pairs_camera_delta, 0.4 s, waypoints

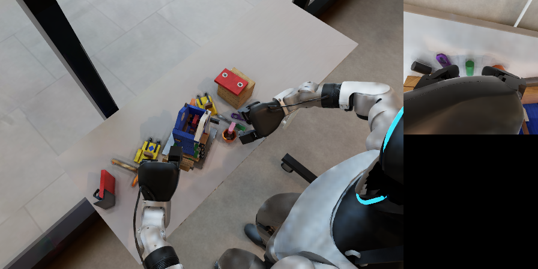R 128 -20 770, -37 16 91, -55 76 -35, 33, tips -21 67 130, -23 107 124, -51 43 53. L -64 70 636, 22 -23 95, 27 -92 -29, 10, tips 19 74 123, 13 86 122, 47 33 51. Camera 719, 0 -41 -91

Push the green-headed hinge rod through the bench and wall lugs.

R: position x=-3 y=+2 z=+16 rotation rx=+0.3 ry=+0.4 rz=-0.1 grip=-14 thumb thumb_x=+0 thumb_y=+2 thumb_z=+0 index index_x=+1 index_y=-2 index_z=+0 | L: position x=+0 y=+0 z=+0 rotation rx=-0.1 ry=+0.0 rz=+0.0 grip=-10 thumb thumb_x=+0 thumb_y=+0 thumb_z=+0 index index_x=+0 index_y=+0 index_z=+0
